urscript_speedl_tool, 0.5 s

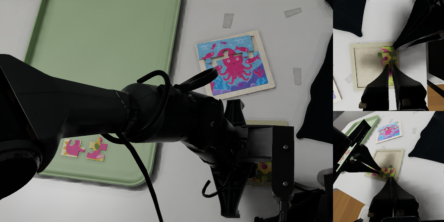R 78 694 149, -42 59 69, 90 36 24, 0. L 32 692 174, 33 94 -4, -10 -1 -99, 6. Camera 709, -13 92 37, 99 14 0

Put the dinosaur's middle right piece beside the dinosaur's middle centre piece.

speedl(in_tool([0.001, 0.000, 0.001, 0.00, 0.00, 0.00]), a=5) # right
rq_move(255) # right
speedl(in_tool([0.017, -0.006, -0.035, 0.01, 0.02, 0.00]), a=5) # left
rq_move(249) # left
